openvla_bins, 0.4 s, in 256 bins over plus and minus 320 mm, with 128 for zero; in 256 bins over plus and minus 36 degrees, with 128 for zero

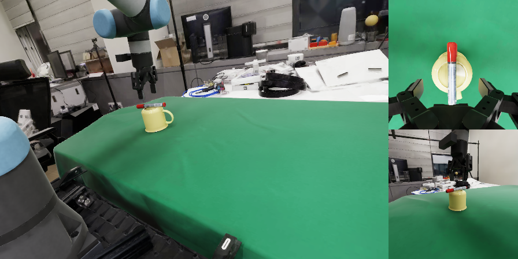R -178 -134 829, 7 90 42, 32 -42 85, 85. Camera 314, -17 -90 -39

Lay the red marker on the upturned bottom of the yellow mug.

126 119 124 128 128 128 254
